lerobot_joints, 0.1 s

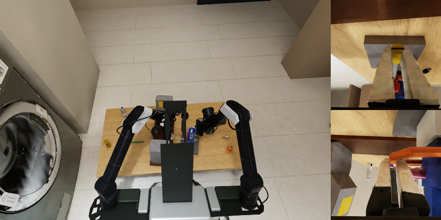R joints 18 116 -59 -16 26 116, 372 -117 352, 15 60 -78, -99 14 -8, 8. L joints -39 129 -95 24 1 -113, 334 21 343, -5 -26 -97, 98 -18 0, 13. Camera -189 39 1439, 56 1 -83, -3 -100 -3
{"right_j1.pos": 18.1, "right_j2.pos": 116.4, "right_j3.pos": -59.5, "right_j4.pos": -16.0, "right_j5.pos": 25.9, "right_j6.pos": 116.3, "right_grip.pos": 8, "left_j1.pos": -38.9, "left_j2.pos": 129.5, "left_j3.pos": -95.0, "left_j4.pos": 24.5, "left_j5.pos": 0.8, "left_j6.pos": -112.8, "left_grip.pos": 13}

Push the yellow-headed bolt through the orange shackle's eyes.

{"right_j1.pos": 18.1, "right_j2.pos": 116.4, "right_j3.pos": -59.5, "right_j4.pos": -16.0, "right_j5.pos": 25.9, "right_j6.pos": 116.3, "right_grip.pos": 0, "left_j1.pos": -39.9, "left_j2.pos": 130.1, "left_j3.pos": -96.1, "left_j4.pos": 24.7, "left_j5.pos": 1.0, "left_j6.pos": -113.6, "left_grip.pos": 0}
